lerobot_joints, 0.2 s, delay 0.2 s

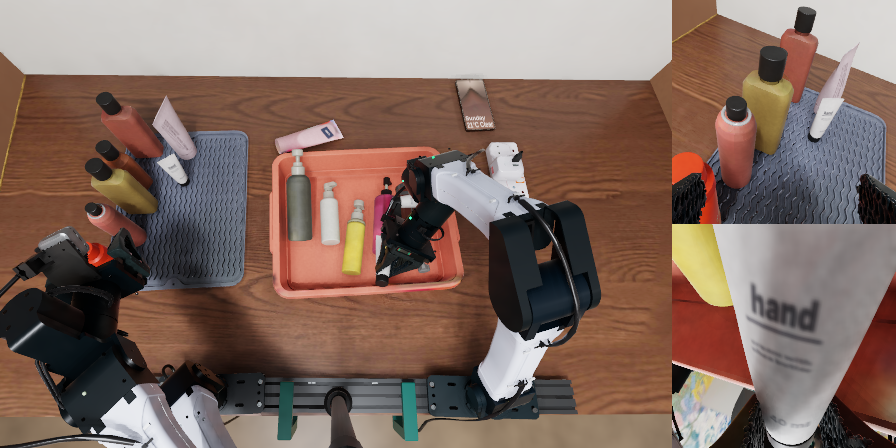R joints 18 115 75 -75 -37 14, 232 -78 89, -50 46 -73, -23 -89 -40, 27. L joints 46 33 30 -22 26 0, 224 387 243, 88 30 -37, 39 -91 18, 71. Camera 53 30 802, 36 -1 -93, 1 -100 2
{"right_j1.pos": 17.6, "right_j2.pos": 115.2, "right_j3.pos": 75.3, "right_j4.pos": -74.6, "right_j5.pos": -37.1, "right_j6.pos": 14.3, "right_grip.pos": 29, "left_j1.pos": 45.6, "left_j2.pos": 32.9, "left_j3.pos": 30.1, "left_j4.pos": -21.7, "left_j5.pos": 26.2, "left_j6.pos": 0.4, "left_grip.pos": 76}

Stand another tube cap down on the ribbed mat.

{"right_j1.pos": 19.4, "right_j2.pos": 110.5, "right_j3.pos": 85.3, "right_j4.pos": -86.5, "right_j5.pos": -35.9, "right_j6.pos": 13.4, "right_grip.pos": 0, "left_j1.pos": 45.6, "left_j2.pos": 32.9, "left_j3.pos": 30.1, "left_j4.pos": -21.7, "left_j5.pos": 26.2, "left_j6.pos": 0.4, "left_grip.pos": 77}
